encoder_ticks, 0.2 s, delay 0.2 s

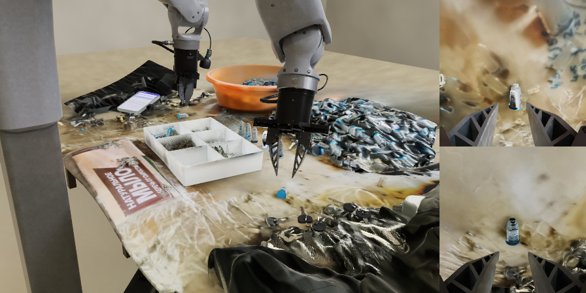R joints 7 -71 -71 -67 101 57 26, 385 -303 51, -32 -27 -91, 63 -78 1, 28. L joints -12 -81 82 -66 -162 42 -1, 453 224 51, -8 1 -100, -13 -99 0, 28. Camera -125 -849 396, 51 77 -37, 83 -55 0
2130,1242,1242,1291,3194,2692,2346,28,1916,1129,2976,1296,209,2524,2037,28

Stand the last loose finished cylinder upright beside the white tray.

2084,1183,1170,1344,3248,2634,2369,28,1981,1144,2935,1346,207,2519,2076,28
